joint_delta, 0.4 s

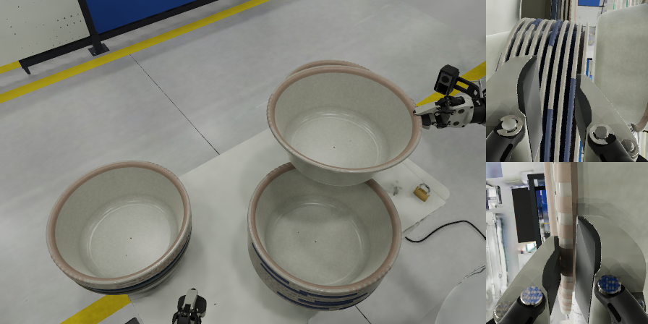R joints -89 -28 105 -106 59 23 48, 457 -279 399, 59 79 -13, -8 -10 -99, 9. L joints 107 -41 -105 -94 -47 -2 -48, 438 359 233, 75 -65 -13, 10 -9 99, 19. Camera 145 430 1043, 51 -35 -78, -56 -83 0

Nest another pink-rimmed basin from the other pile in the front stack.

R691483300524480489659491 L433410546508572540758501
